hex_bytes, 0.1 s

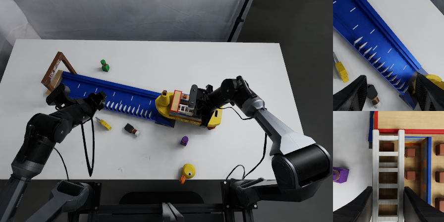R 132 718 298, -35 94 6, 21 1 98, 31. L -219 610 275, 17 77 62, 76 -50 41, 53. Camera 851, 2 92 38, 100 -2 0

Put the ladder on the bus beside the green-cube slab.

7E57F581D8107EE803FFF80080080080080080077B
